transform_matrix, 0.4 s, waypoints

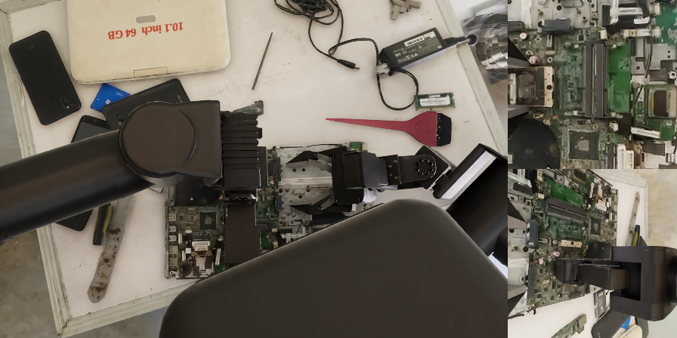R 239 -90 28, 31 78 -55, 95 -31 9, 56. L 282 -11 31, 5 -2 -100, 33 94 0, 37. Camera 153 19 758, 18 -7 -98, -37 -93 0
right matrix: 0.107 0.946 0.307 0.239 0.547 -0.314 0.776 -0.090 0.830 0.085 -0.551 0.028; gripper: 0.056
left matrix: -0.942 0.330 0.052 0.282 0.330 0.944 -0.021 -0.011 -0.056 -0.003 -0.998 0.031; gripper: 0.037

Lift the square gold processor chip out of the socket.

right matrix: 0.130 0.942 0.310 0.239 0.561 -0.328 0.760 -0.096 0.817 0.075 -0.571 0.017; gripper: 0.054
left matrix: -0.946 0.323 0.038 0.280 0.320 0.945 -0.074 -0.011 -0.060 -0.058 -0.997 0.056; gripper: 0.030
